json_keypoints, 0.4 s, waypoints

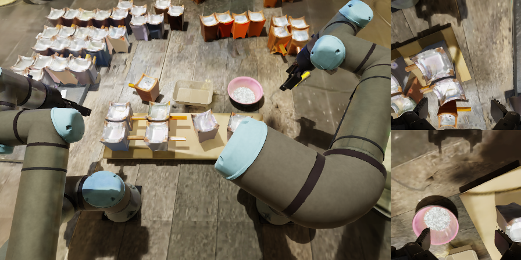R 398 -323 280, 12 25 -96, -90 44 0, 88. L 242 403 316, 39 -15 -91, 36 93 0, 88. Camera -185 -5 937, 49 2 -87, 2 -100 -1
{"right": {"points": [383.1, -353.0, 394.9, 446.1, -346.9, 279.6, 349.5, -299.4, 279.7]}, "left": {"points": [195.4, 421.1, 425.2, 261.3, 453.5, 316.1, 222.4, 353.1, 315.9]}}

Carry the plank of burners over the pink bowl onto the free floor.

{"right": {"points": [393.4, -345.9, 370.5, 452.3, -331.8, 253.8, 348.3, -304.2, 254.2]}, "left": {"points": [178.9, 429.7, 400.9, 245.0, 457.7, 290.7, 199.4, 360.3, 291.1]}}
